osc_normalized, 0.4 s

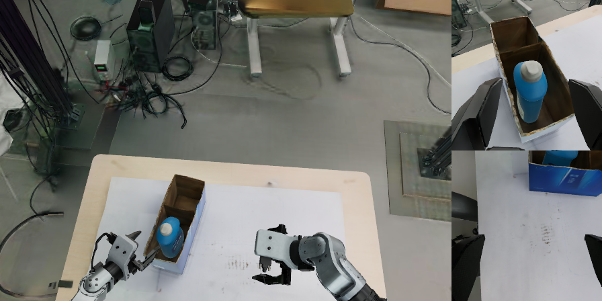R 251 -65 357, 4 64 -77, 100 -8 -1, 81. L 286 206 252, 77 -46 -43, -51 -86 0, 57. Camera 60 4 1161, 49 3 -87, 10 -100 2

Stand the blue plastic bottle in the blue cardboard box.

done
